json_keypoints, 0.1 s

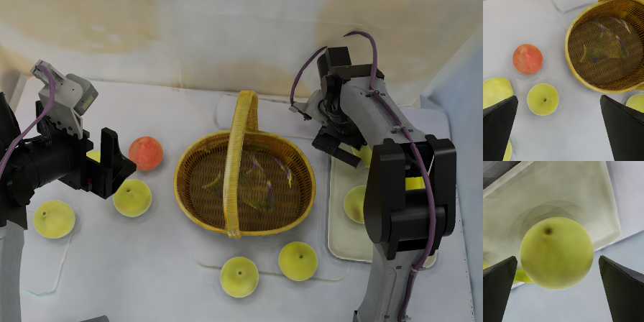R 391 -281 53, 6 -38 -92, 80 -54 28, 86. L 285 199 246, 64 -51 -58, -50 -85 19, 87. Camera 3 4 864, 40 -2 -92, -1 -100 2
{"right": {"points": [382.8, -234.8, 163.8, 348.2, -252.4, 38.4, 432.8, -309.5, 68.1]}, "left": {"points": [208.0, 259.5, 315.1, 257.9, 153.6, 255.5, 311.3, 243.8, 235.6]}}

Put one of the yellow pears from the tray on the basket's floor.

{"right": {"points": [383.9, -240.1, 153.9, 347.3, -257.9, 28.9, 432.4, -315.8, 58.1]}, "left": {"points": [208.1, 259.7, 315.0, 257.8, 153.6, 255.4, 311.5, 243.9, 235.4]}}
